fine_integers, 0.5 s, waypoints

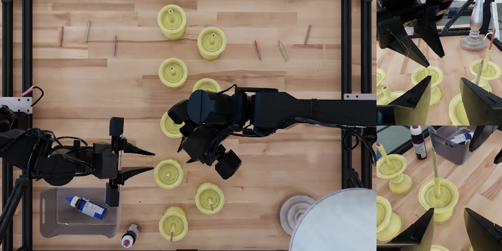R -69 1 156, -54 57 -62, 75 65 -5, 27. L -83 84 172, -5 -96 -28, -100 7 -5, 26. Camera -7 -5 852, 0 0 -100, 0 -100 0
-6927,63,15551,-9702,-20537,-4014,2735,-8295,8385,17201,13357,-14839,10586,2606

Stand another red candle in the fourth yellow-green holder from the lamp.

-2241,-3333,18347,-11265,-19962,-3794,2850,-6465,6249,16979,13038,-16021,9499,2620
